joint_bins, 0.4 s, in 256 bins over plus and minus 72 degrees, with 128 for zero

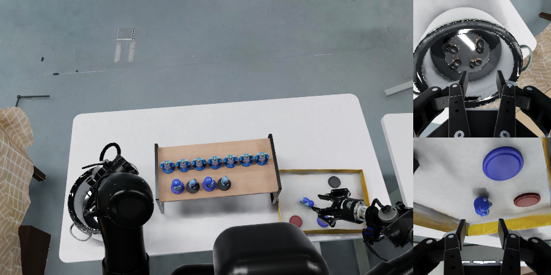R joints 69 -53 -44 73 82 25 -28, 348 -307 65, 37 57 -74, -84 55 0, 48. L joints -130 7 100 -98 138 25 -18, 304 384 200, -1 29 -96, -76 63 19, 45. Camera 10 48 1278, 44 3 -90, 1 -100 -2

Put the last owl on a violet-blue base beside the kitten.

123 134 130 124 130 129 131 140 128 128 128 128 128 128 128 131
